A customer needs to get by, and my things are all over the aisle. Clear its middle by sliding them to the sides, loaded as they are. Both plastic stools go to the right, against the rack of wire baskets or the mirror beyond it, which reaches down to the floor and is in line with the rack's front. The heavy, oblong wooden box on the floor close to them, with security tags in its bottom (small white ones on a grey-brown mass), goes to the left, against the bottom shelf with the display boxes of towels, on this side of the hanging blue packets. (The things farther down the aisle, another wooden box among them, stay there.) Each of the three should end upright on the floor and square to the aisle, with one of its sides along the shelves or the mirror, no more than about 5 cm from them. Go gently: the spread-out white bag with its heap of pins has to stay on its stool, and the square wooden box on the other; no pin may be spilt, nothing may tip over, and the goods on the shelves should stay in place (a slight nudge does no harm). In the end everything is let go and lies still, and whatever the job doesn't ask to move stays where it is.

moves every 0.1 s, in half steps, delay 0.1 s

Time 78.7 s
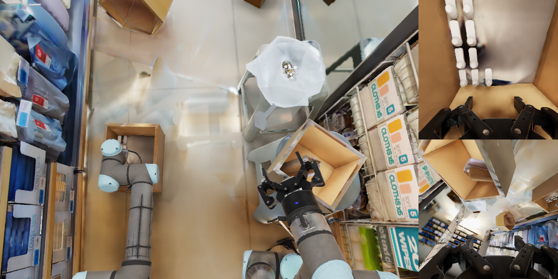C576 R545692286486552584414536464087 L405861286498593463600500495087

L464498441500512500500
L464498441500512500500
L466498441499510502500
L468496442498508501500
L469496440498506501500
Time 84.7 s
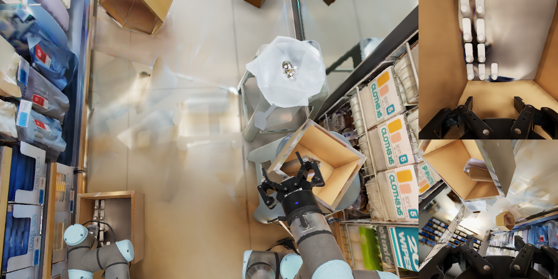C576 R545692286486552584414536464087 L383857208502593463600500505087

L498500462
L498500470
L498500479
L498500485
L499500489
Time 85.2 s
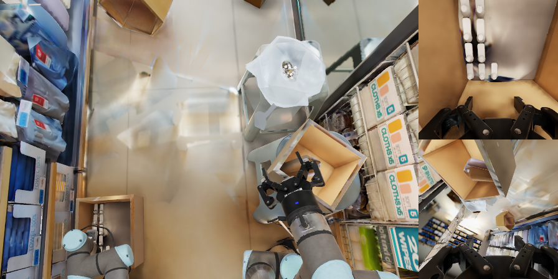C576 R545692286486552584414536464087 L383857204503593463600500506087

L498502491
L498502493
L500502494
L500502494
L507492506
L516484519
L526452534
L534420549
L539388554
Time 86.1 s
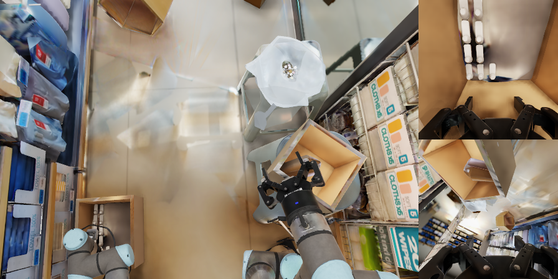C576 R545692286486552584414536464087 L385854206502593462600500506087

L541362557
L539352554
L540348552
L534370542
L528390535
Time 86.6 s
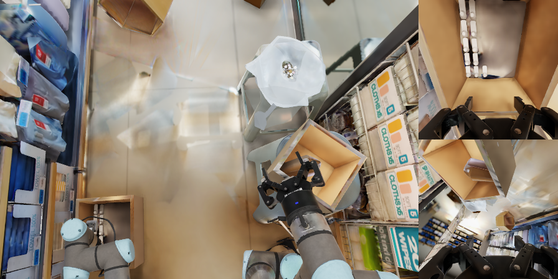C576 R545692286486552584414536464087 L391833215502593462600500506087

L519426522
L511454513
L507474506
L503488503
L502494501
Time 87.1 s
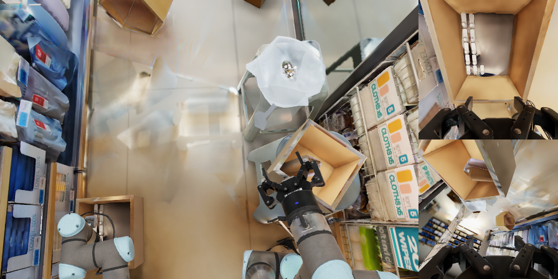C576 R545692286486552584414536464087 L393824217502593462600500506087

hold
hold
hold
hold
hold
